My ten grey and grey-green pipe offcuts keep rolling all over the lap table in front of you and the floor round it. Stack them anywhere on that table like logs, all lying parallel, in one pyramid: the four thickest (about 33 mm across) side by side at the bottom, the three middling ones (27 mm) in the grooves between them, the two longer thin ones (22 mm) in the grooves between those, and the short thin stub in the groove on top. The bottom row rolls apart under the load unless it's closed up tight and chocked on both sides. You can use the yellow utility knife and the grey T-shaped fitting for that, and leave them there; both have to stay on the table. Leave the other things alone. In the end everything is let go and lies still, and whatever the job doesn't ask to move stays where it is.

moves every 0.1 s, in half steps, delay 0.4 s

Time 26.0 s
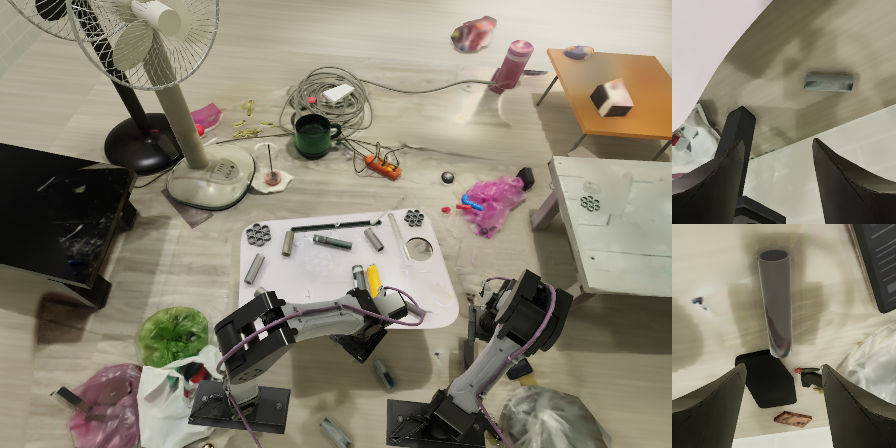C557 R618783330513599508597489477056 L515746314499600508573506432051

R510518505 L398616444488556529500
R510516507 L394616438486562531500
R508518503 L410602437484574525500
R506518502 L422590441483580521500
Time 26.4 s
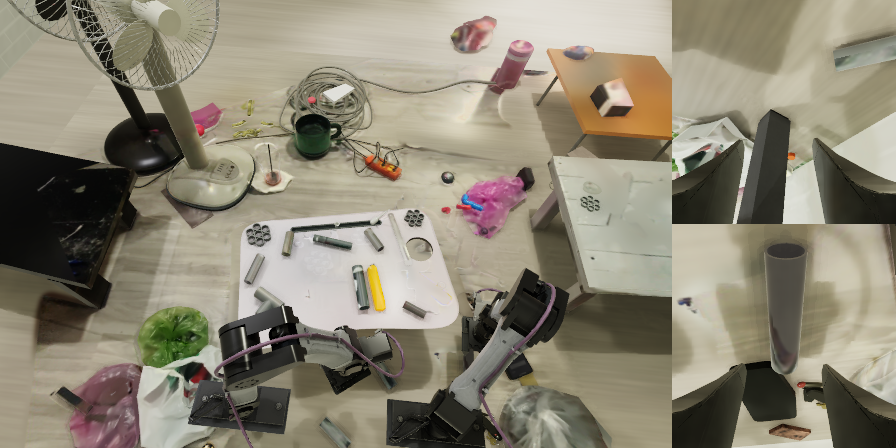C557 R615792326509599505598492482056 L504763303496599510546510412051

R504514500 L453572447485580511500
R502508502 L471560452486578507500
R502504504 L501546452490576495500
L523538448491574485500
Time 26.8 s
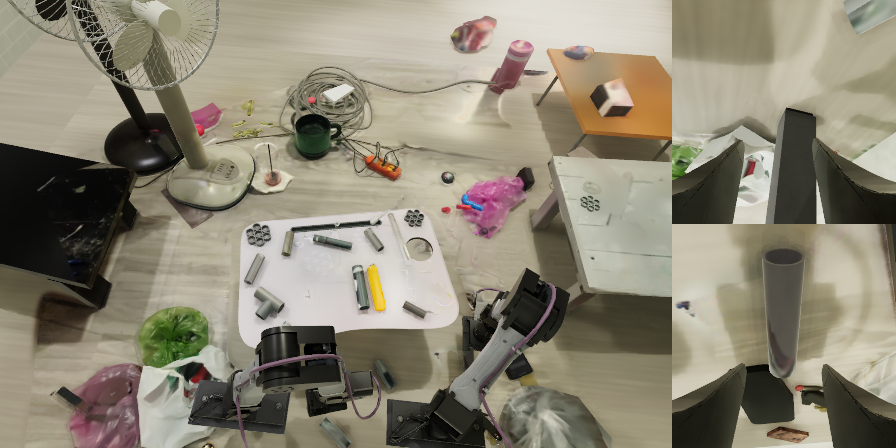C557 R616793326509599506598493482056 L492782294489599509513510401051

L544526439492572474500
L554518435494570470500
L550514437496560474500
L545514445499548480500
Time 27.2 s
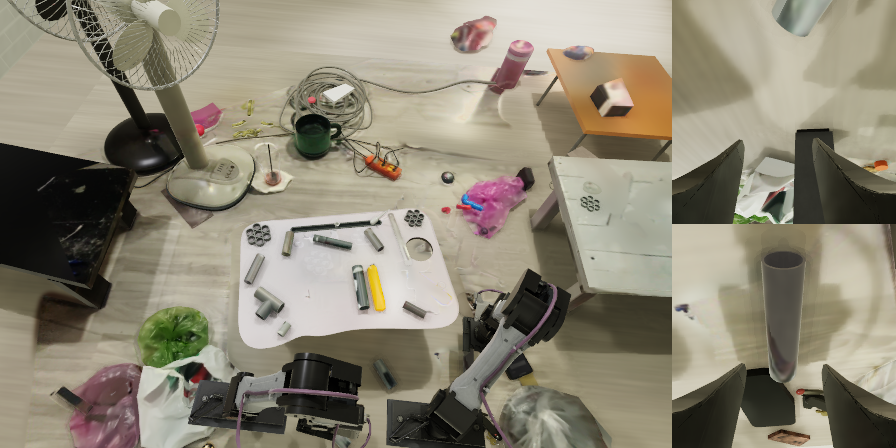C557 R617794326507600506598494482056 L493791285499600509471508404051

L528524464501534490500
L525532478504522496500
L511528491504512502500
L504520498504508504500
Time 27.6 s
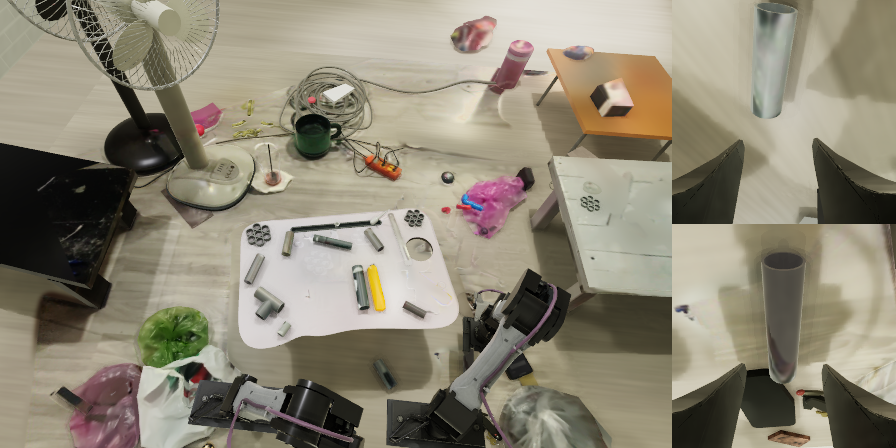C557 R617795326507600506598494482056 L505792272523597500442514420051

L502514500502506502500
L500514500502504504500
L498514502502504504500
L498514502502504504500
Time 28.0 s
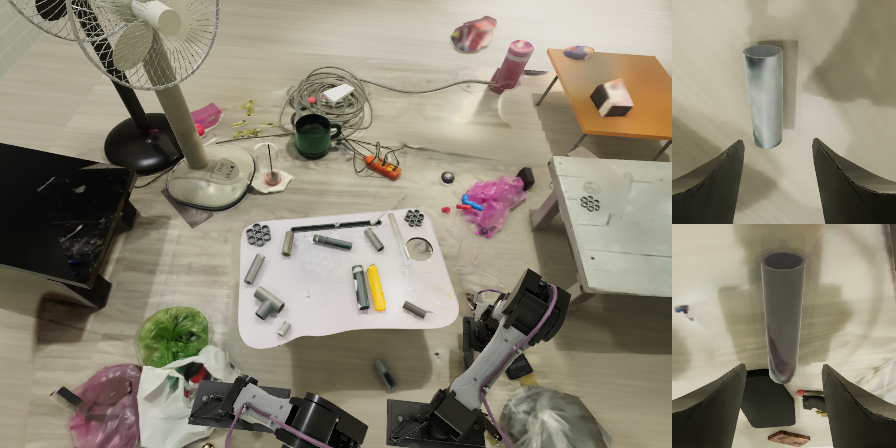C557 R617795326507600506598494482056 L509795268528596498435517426051

L494510502
L498506500
hold
hold
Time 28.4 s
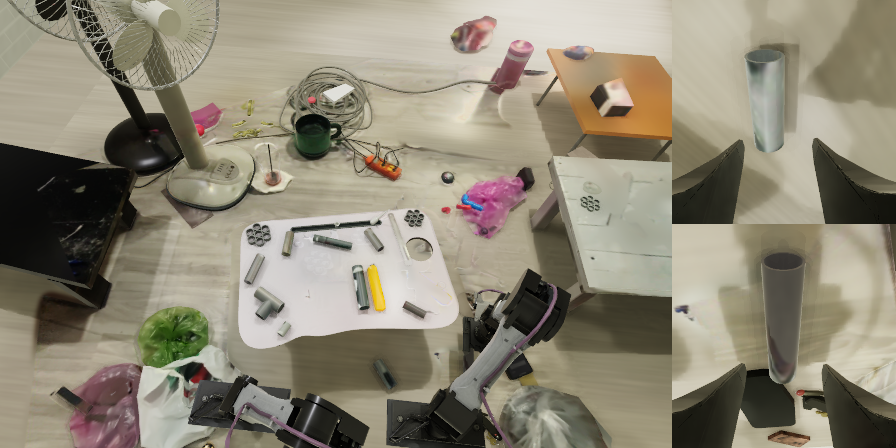C557 R617795326507600506598494482056 L510795268528596498434517427051

hold
hold
R500518492498502502500
R499536484494504504500
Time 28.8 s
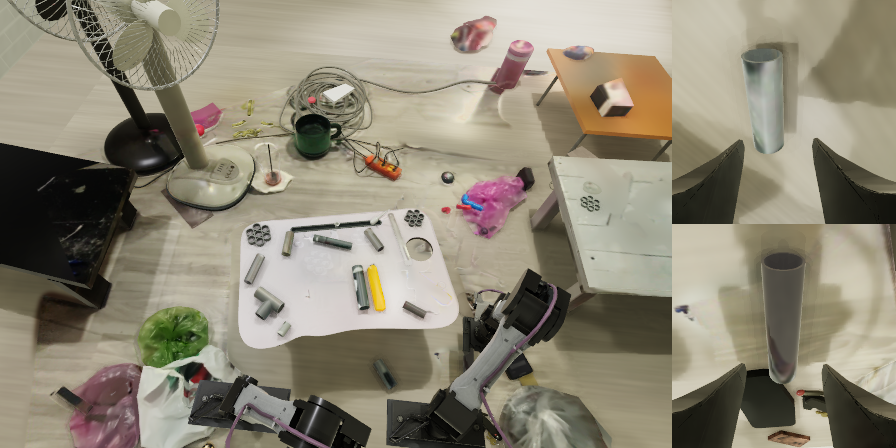C557 R617795326507600506598494482056 L509796268527596498433517428051

R497532484494504504500
R495516488
hold
R502498502
hold
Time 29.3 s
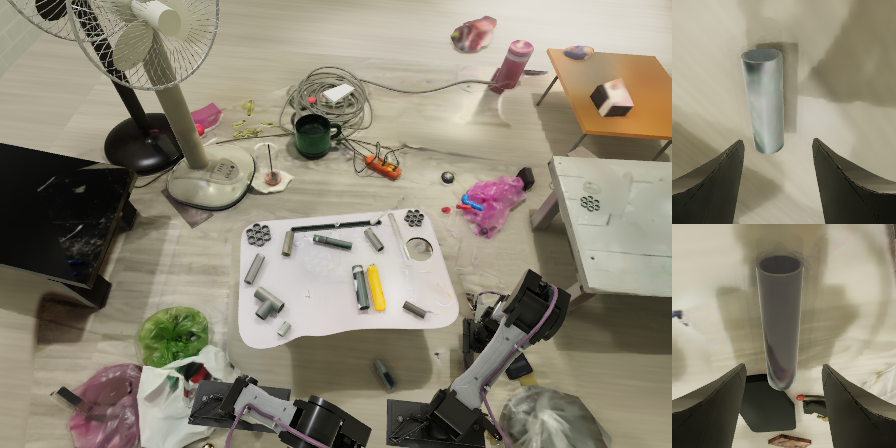C557 R617798325506600504598495481056 L509796268527596498433517428051

hold
R500516498498500502500
R500530496
R498532494496500504500
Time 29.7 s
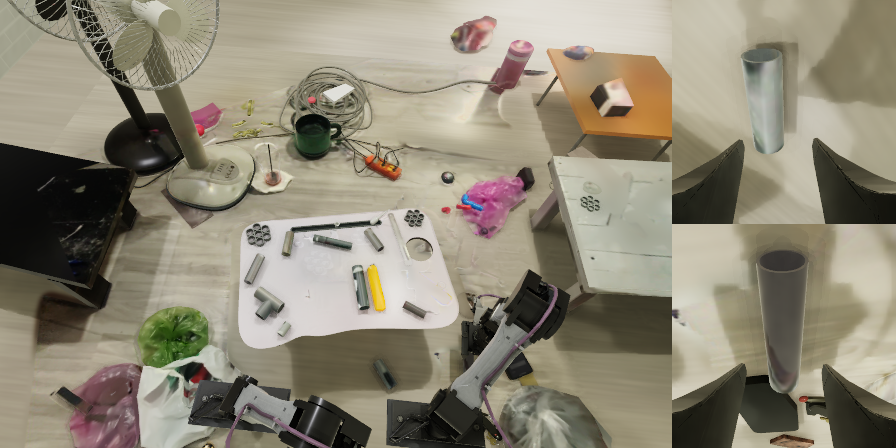C557 R616799324505600504598496480056 L509796268527596498433517428051

R493530490494500504500
R496526496
R498524496496500504500
R496522496
R496518496
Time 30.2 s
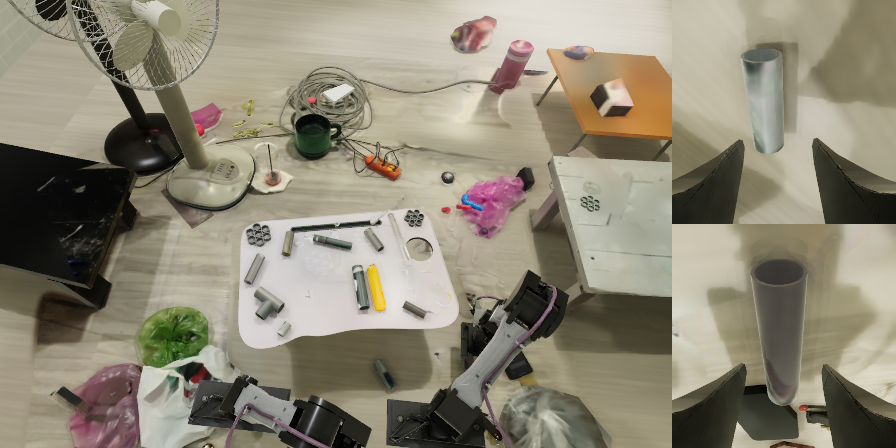C557 R617803324504600503598496480056 L509796268527596498433517428051

R494516494
R494518494496500504500
R496520498
R496514498
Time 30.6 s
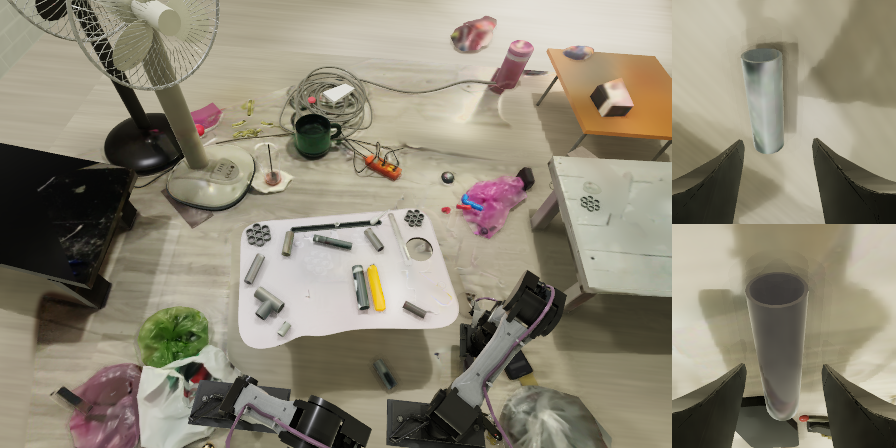C557 R617807324503600502598497480056 L509796268527596498433517428051

R494508494
R494504492
R494502494
R494502492
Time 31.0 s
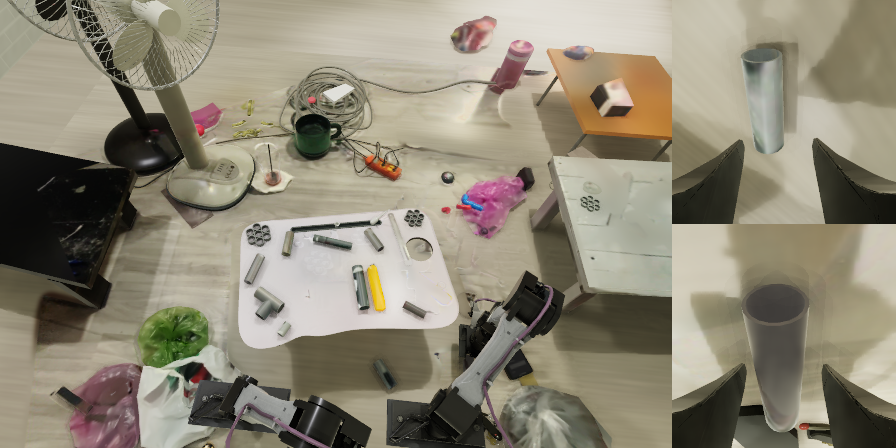C557 R617810325503600501598497480056 L509796268527596498433517428051

R494502494
R494502494
R494502494
R496502498
R496500498
hold
R498500500500500500460
R498500500500500500460
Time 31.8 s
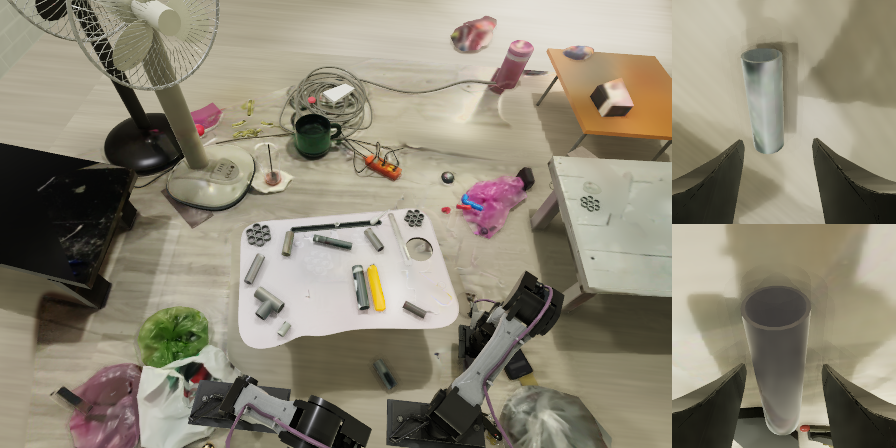C557 R617810324503600501598498480056 L509796268527596498433517428051

R498500500500500500461
R498500498500500500469
R498500498500500500469
R498500498498500502469
R496484498500500500490
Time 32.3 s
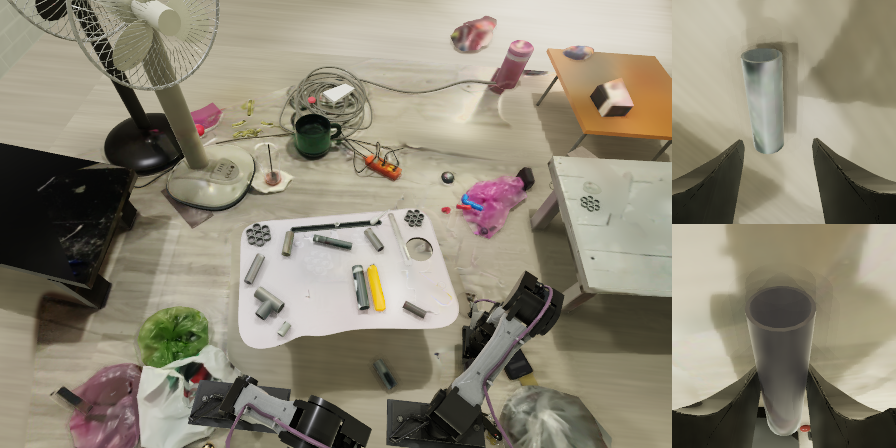C557 R617811324502600500598498480032 L509796268527596498433517428051

R500470500504500498490
R500438502508500494490
R506408508511500491490
R516370529513504487490
R516352539511506487490
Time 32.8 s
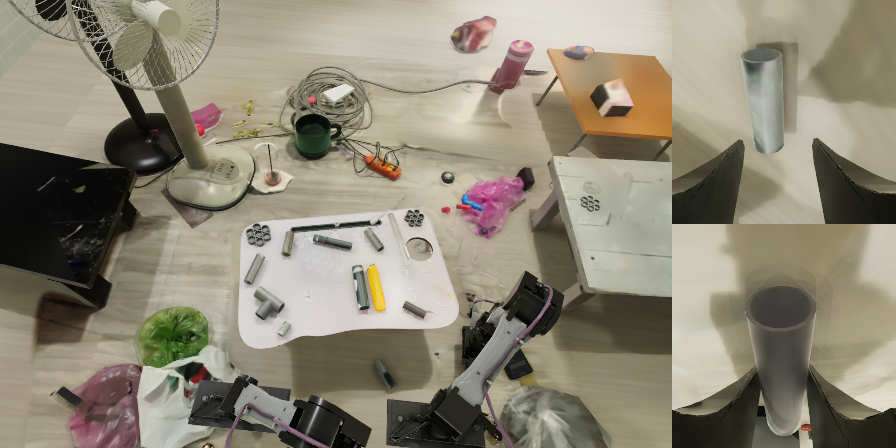C557 R616810323502600500598498480033 L509796268527596498433517428051

R505340542505510488490
R495336542501514486490
R487334547501510482490
R494330557502510476490
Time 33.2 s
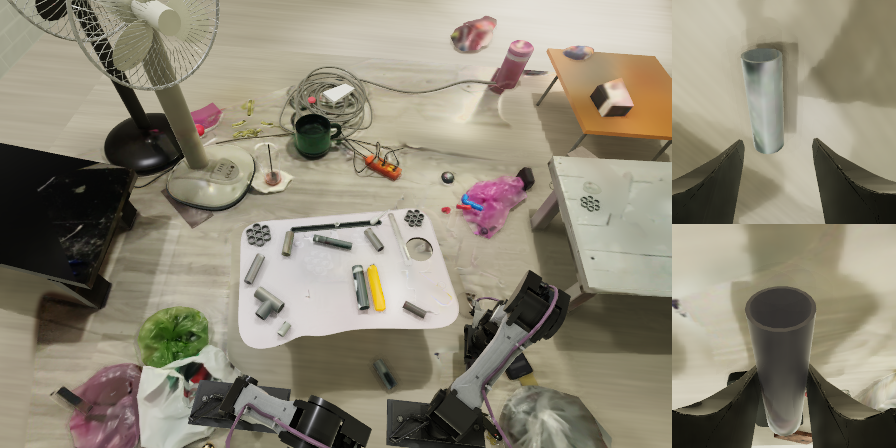C557 R615797322502600501598498479033 L509796268527596498433517428051

R492330567508504471490
R486330569512500469490
R466350566512496473490
R452366565515494477490
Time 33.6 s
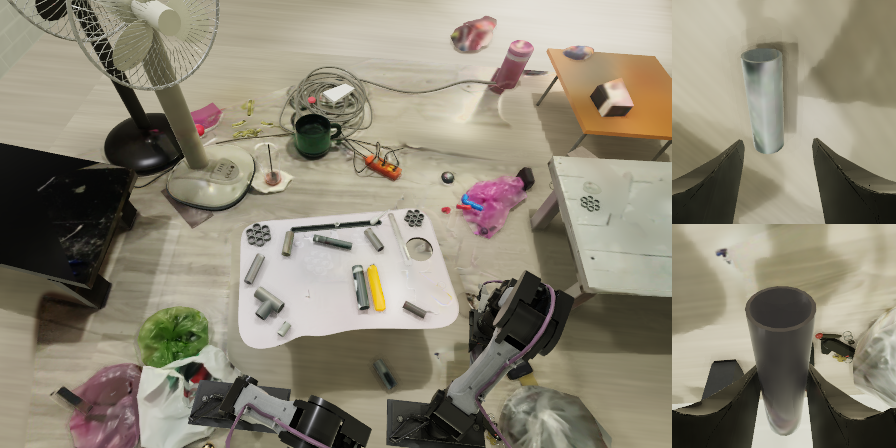C557 R610772325501600496597498476033 L509796268527596498433517428051

R424392567513490485490
R404406566513486489490
R382426567514484495490
R368438566514484501490
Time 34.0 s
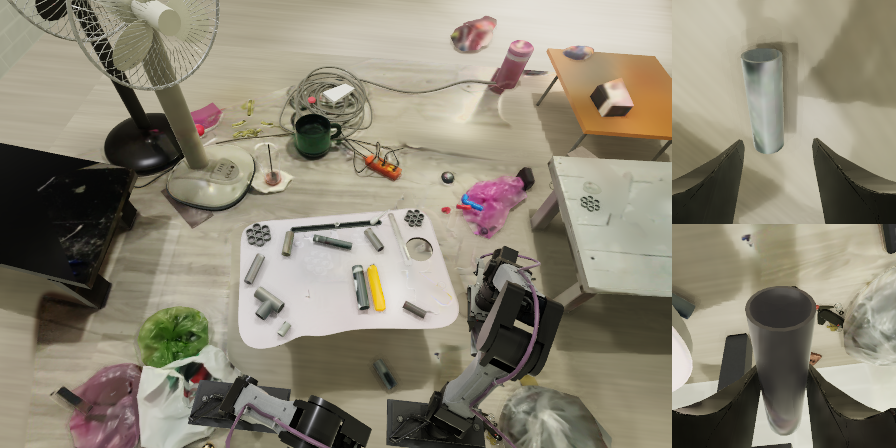C557 R603748333509600496597490480033 L509796268527596498433517428051

R358450563514486505490
R351460559513486509490
R343474550509486511490
R340484544507488514490
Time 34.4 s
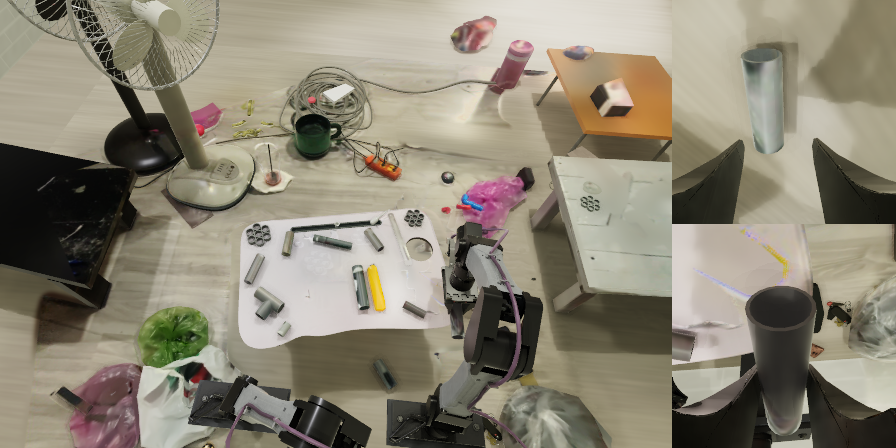C557 R585737341511599497599489493033 L509796268527596498433517428051

R336484542509490513490
R336480542511492515490
R338480542513496513490
R342482538513500513490
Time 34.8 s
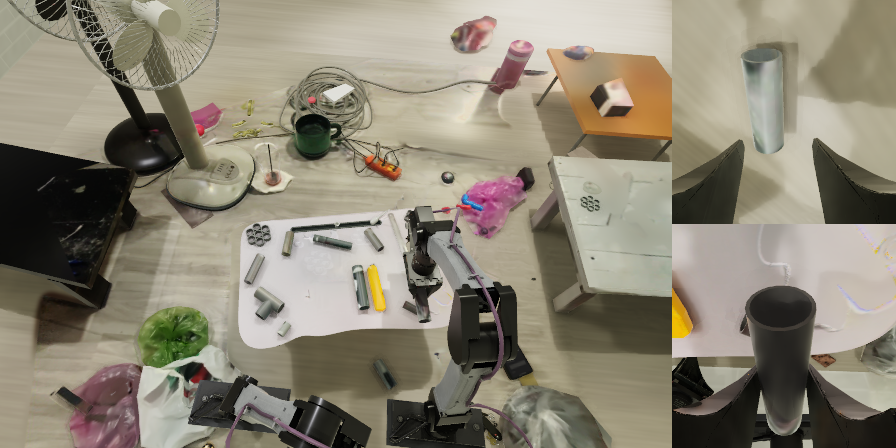C557 R560732350507600502600493506033 L509796268527596498433517428051

R366492530511504511490
R387502523509506509490
R425514517502506504490
R449522513
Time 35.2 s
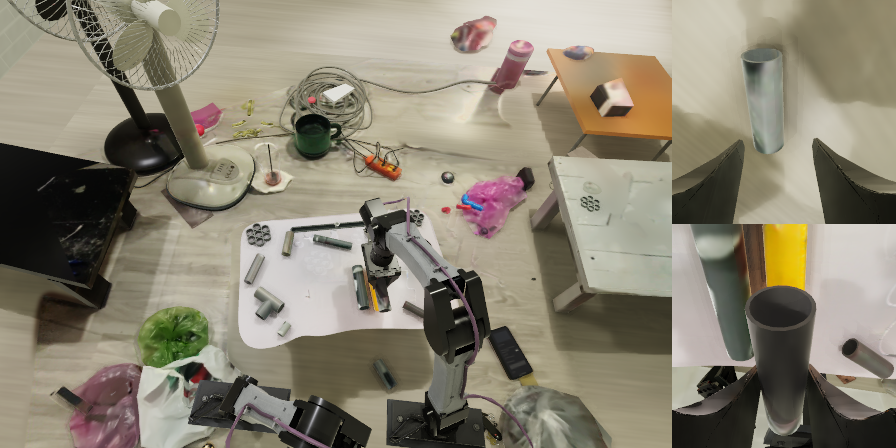C557 R534731356500600507599499514033 L509796268527596498433517428051

R469512510
R481498509
R483488513506502502490
R483486513506502502490
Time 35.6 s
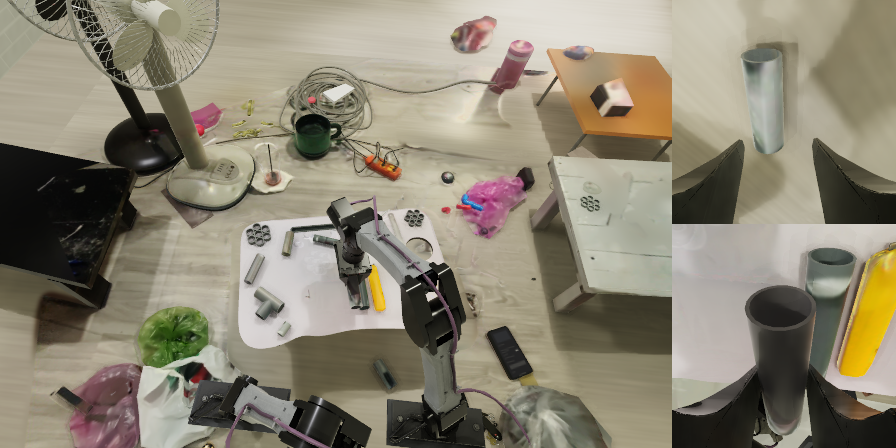C557 R518734358497600507599502514033 L509796268527596498433517428051

R483488511506500502490
R486490507
R490492505
R494494504
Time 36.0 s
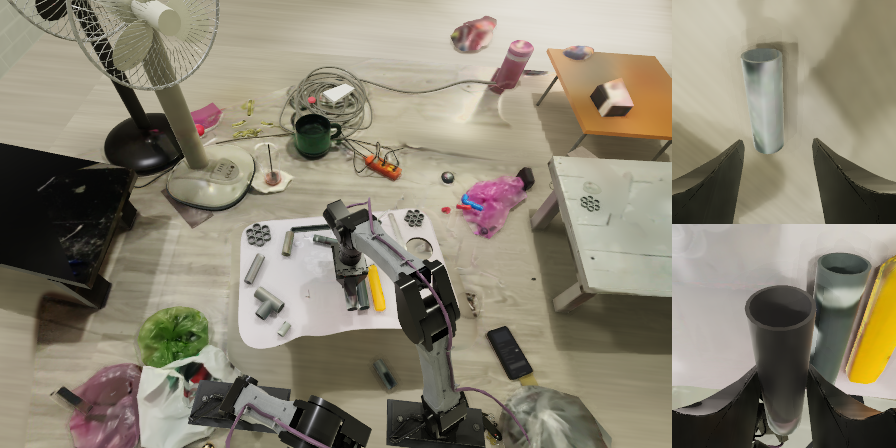C557 R516736358498600506599501513033 L509796268527596498433517428051

R498496504
hold
hold
hold
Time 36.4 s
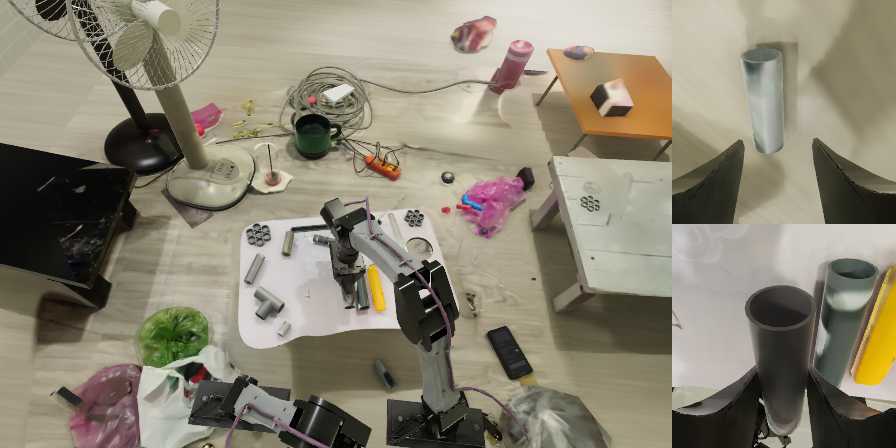C557 R514735359497600507599502513033 L509796268527596498433517428051

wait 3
R502520498498500498490 L505516512500498502500
R502540496496500494490 L511532521500496504500
R504536494496500494490 L513526517
R504526494 L517512509
R508514494 L516500499
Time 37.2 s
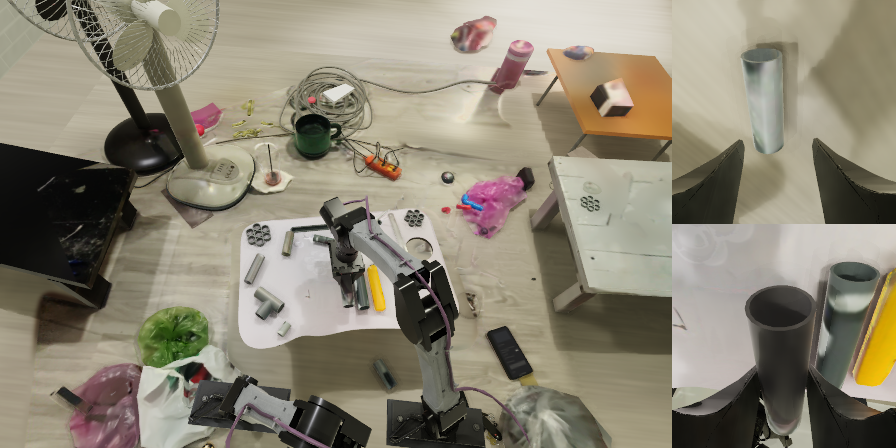C557 R514735360496600508599503513033 L509797268526597499433517428051

R508510496 L514500497
R508510496 L512500499
R510510493 L512500499
R509522491496500496490 L512516503
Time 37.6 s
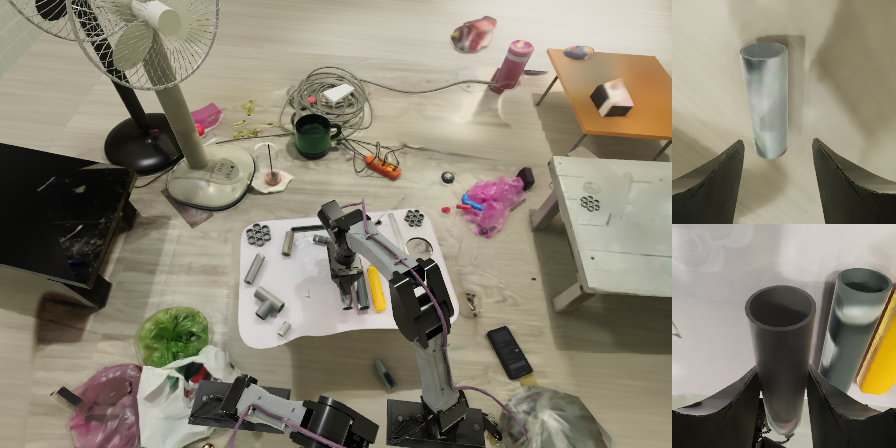C557 R513738359498600506599502513033 L509801271523597500433516428051

R508528494494500494490 L512528505500496500500
R504522498 L506526508
R502524500 L504522504
R502520500496500498490 L506520502500500502500
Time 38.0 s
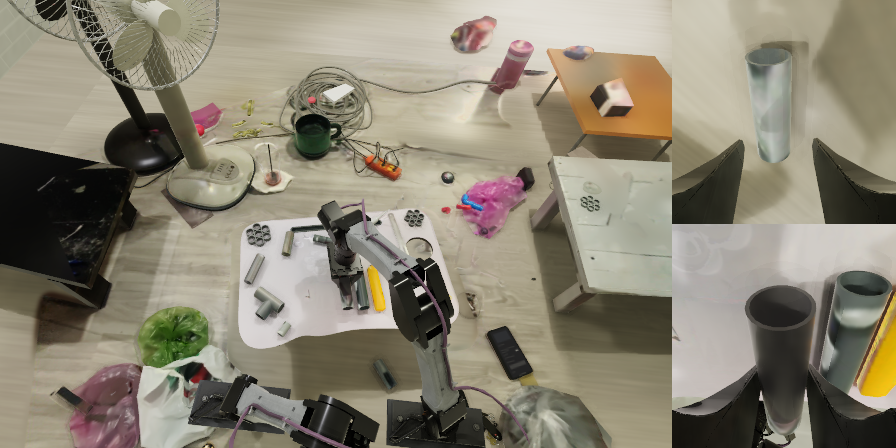C557 R514739359498600506599501513033 L511801270525597499433517427051

R502518500 L506522502
R502518498 L504520502
R502514500496500498490 L502514502
R502514500 L502514502
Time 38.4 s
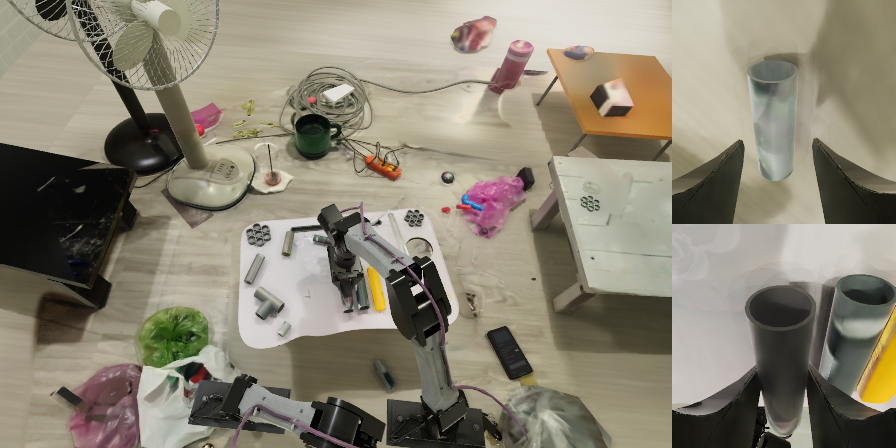C557 R514742359500600504599500513033 L512805271524597500434516426051

R502516500 L504514500500500502500
R500514500496500498490 L504514500
R500510500 L500508500
R500508502 L496504502
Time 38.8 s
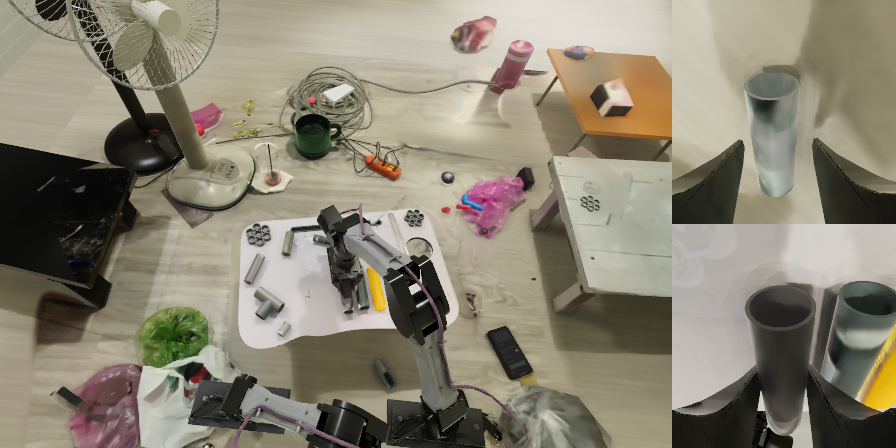C557 R514744358501600502599499513033 L512808271523597500434516427051

L494502504
L494502502
L494502502
L494502502
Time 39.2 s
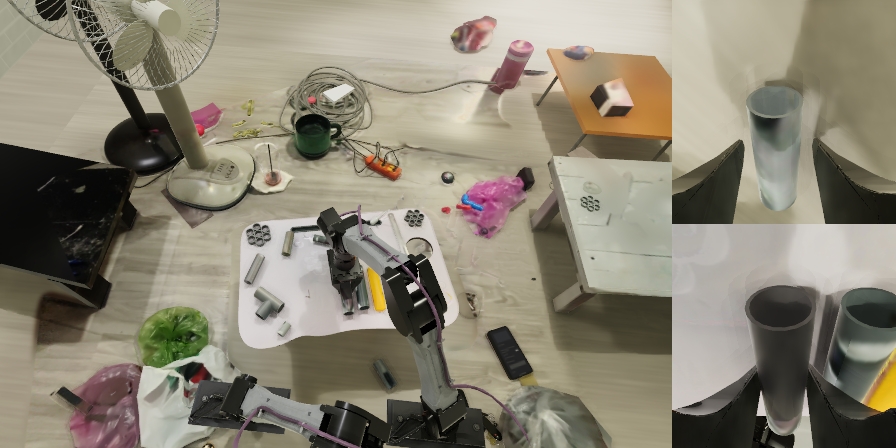C557 R515746358502600501599498513033 L514810271523597500434516427051

L494502502
R498502504 L496502502
hold
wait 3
R500502500500500500514 L500500500500500500460
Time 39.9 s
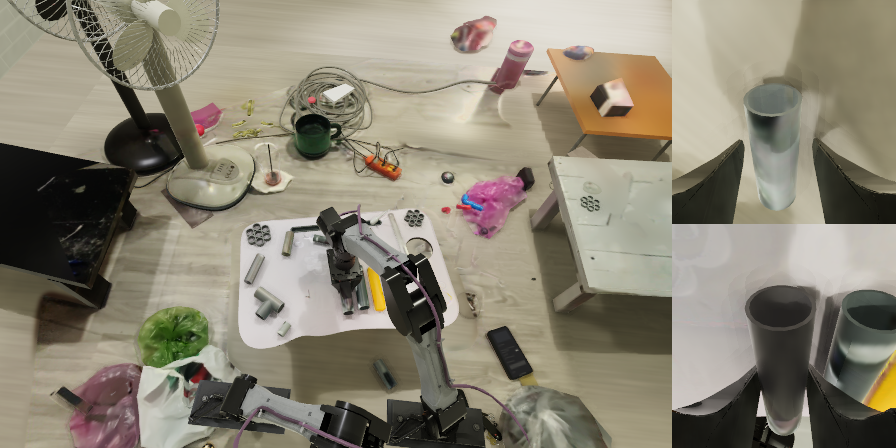C557 R514746358502600501599498513033 L513811271523597500434515427051

R502502500500500500508 L500500500500500500460
R502500500500500500507 L500500500500500500467
R500494502 L500500500500500500469
R500492502 L500500500500500500469
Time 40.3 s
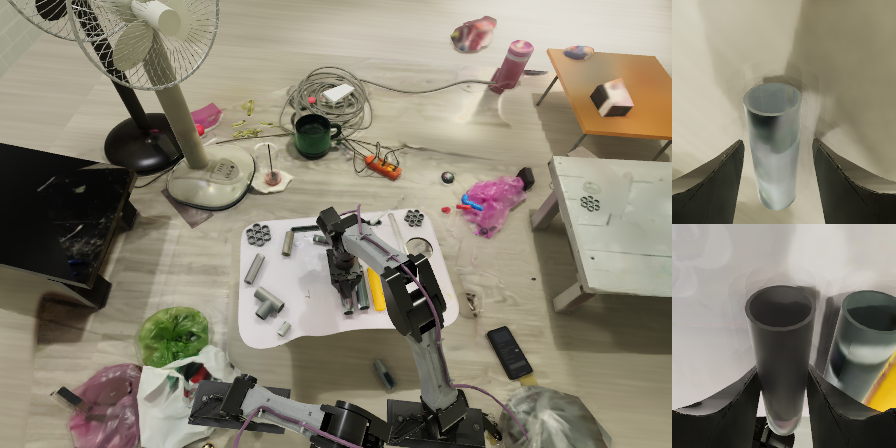C557 R514746359502600501599498513033 L513811271522597500434515427042

R500492502 L500500500500500500469
R500492502
R500476502506500504500
R498460502508500505500
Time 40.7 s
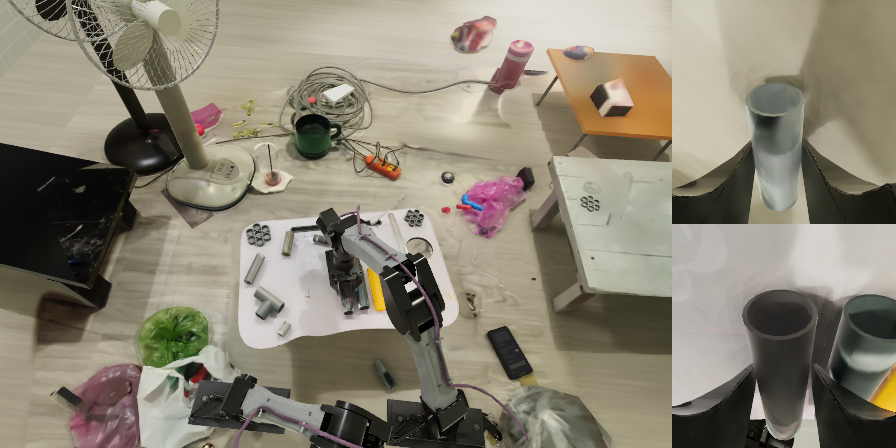C557 R514747358502600500599498513041 L513811271522597500434515427033

R498430502515500509500
R498400502521500513500
R500394492525496512506
R503404480523492509506
R509442453516480497500
R510470433513470487500
R516500401510452475500 L500484500500500498490
R523516382510438469500 L500468500500500496490
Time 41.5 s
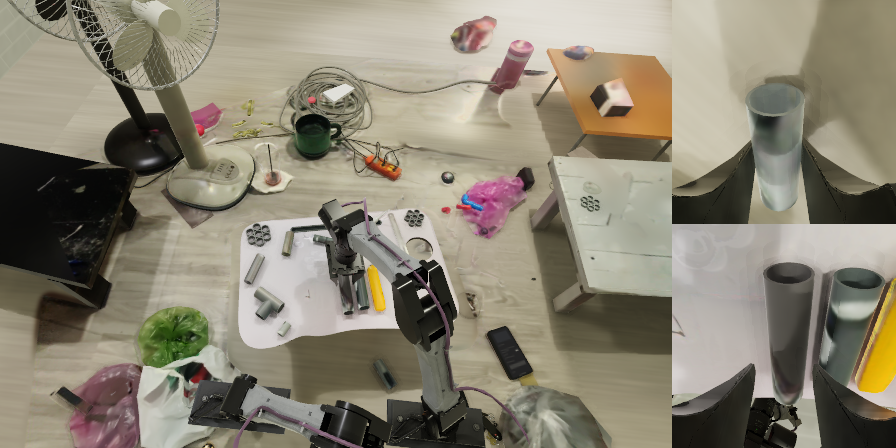C557 R514735359496599510599503513044 L513811271522597500434515427033

R536536368506428464500 L500438498500496494490
R544550365506424462500 L506410494500494492490
R548572375506422462500 L507382488497488488490
R549586385506420466500 L503366484497484488490
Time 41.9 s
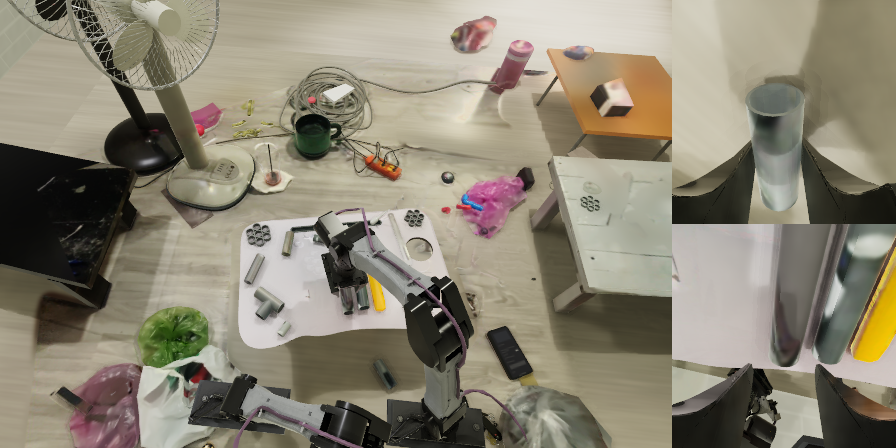C557 R514732347500599515595496530046 L513811271522598500434515427033

R556600400506422468500 L493352484497478488490
R564608408504424468500 L489346483497474486490
R575614425498438464500 L503344478493470478490
R584622437489448459500 L514348473490466475490
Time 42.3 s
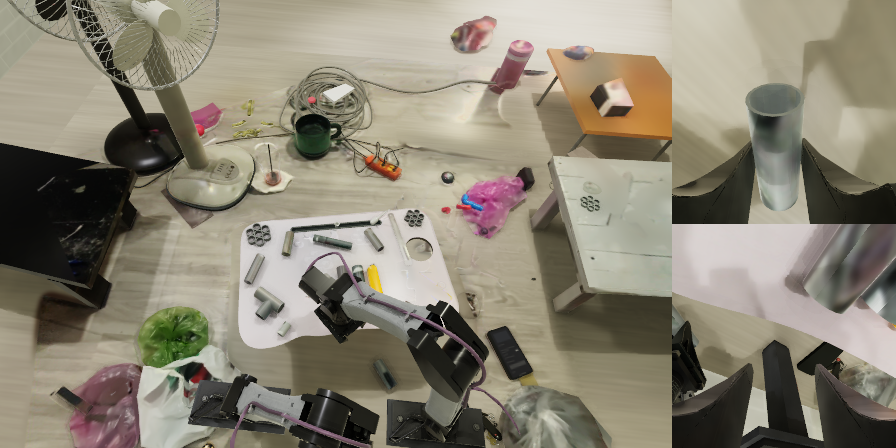C557 R519743324510598518573481565046 L509797272520598501436514425033

R597632452485476459500 L536354468484466471490
R604632459486496463500 L564354458480466467490
R591608474497524484500 L593350450474470462490
R577586483508542501500 L599350450474472462490
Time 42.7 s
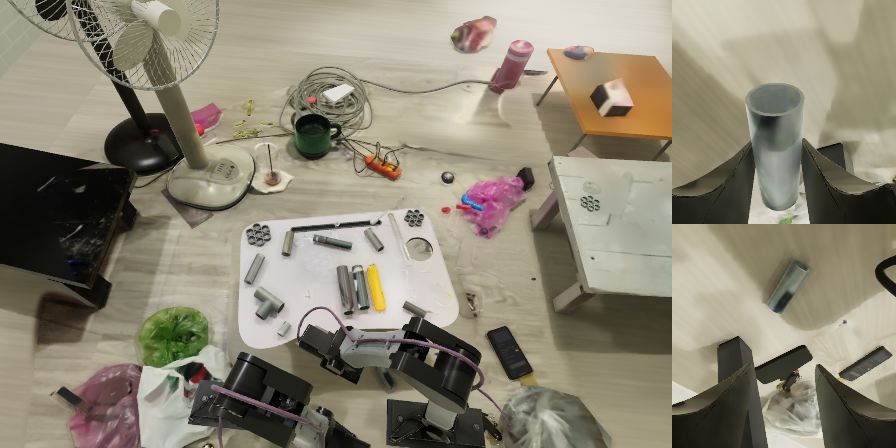C557 R526762309514596524541473587046 L505771271520598502445513418033

R564560496521560519500 L597352456472476466490
R556548501528570526500 L596352460470476466490
R552532503526570524500 L596350468470478466490
R548524505521568521500 L594346472470480466490
